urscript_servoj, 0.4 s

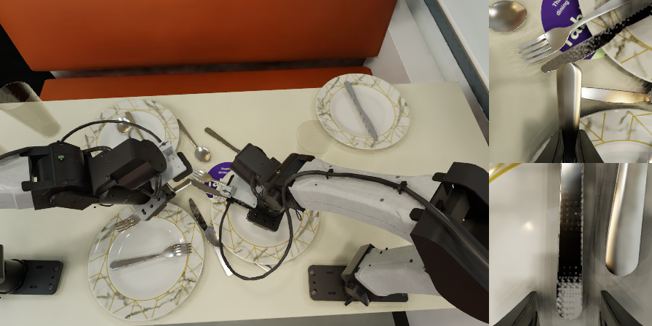R joints 51 84 40 -37 -3 -18, 150 -172 20, 6 16 -99, 93 -36 0, 41. L joints -67 93 65 -37 -8 -14, 166 30 103, 28 -33 -90, -78 -62 -2, 11. Camera -47 -145 688, 44 2 -90, 2 -100 -2
servoj([0.8857, 1.4623, 0.6970, -0.6499, -0.0548, -0.3095]) # right
rq_move(147) # right
servoj([-1.1718, 1.6250, 1.1309, -0.6527, -0.1314, -0.2382]) # left
rq_move(226) # left

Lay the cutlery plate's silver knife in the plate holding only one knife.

servoj([0.8868, 1.4756, 0.7009, -0.6464, -0.0488, -0.2996]) # right
rq_move(255) # right
servoj([-1.3526, 1.5106, 0.9357, -0.5708, -0.1002, -0.1966]) # left
rq_move(255) # left
